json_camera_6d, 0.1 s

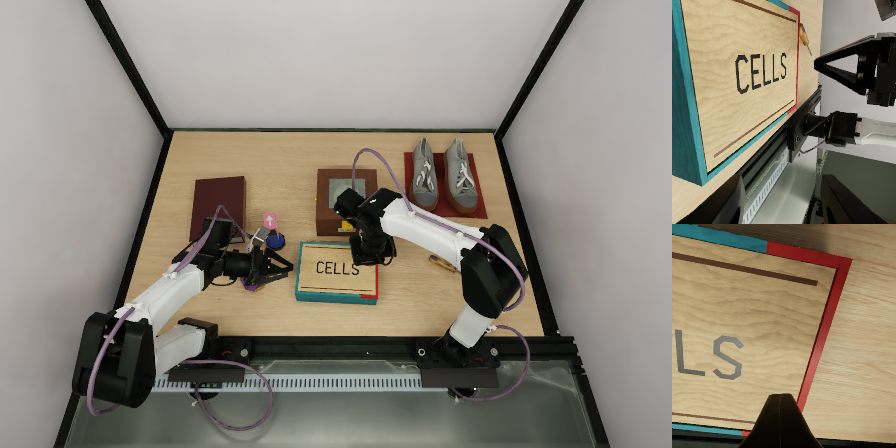R 88 95 930, 2 52 86, 99 -13 6, 0. L -123 111 887, 92 16 36, 39 -46 -80, 42. Camera 961, 1 -50 -86
{"right": {"position": [0.088, 0.095, 0.930], "rotation": [-0.146, -0.845, 0.515, 0.989, -0.133, 0.061], "gripper": 0.000}, "left": {"position": [-0.123, 0.111, 0.887], "rotation": [-0.043, -0.873, 0.485, 0.391, -0.462, -0.796], "gripper": 0.042}}

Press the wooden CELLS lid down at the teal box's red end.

{"right": {"position": [0.088, 0.095, 0.932], "rotation": [-0.150, -0.844, 0.516, 0.988, -0.140, 0.059], "gripper": 0.000}, "left": {"position": [-0.122, 0.109, 0.887], "rotation": [-0.044, -0.878, 0.477, 0.395, -0.454, -0.799], "gripper": 0.042}}
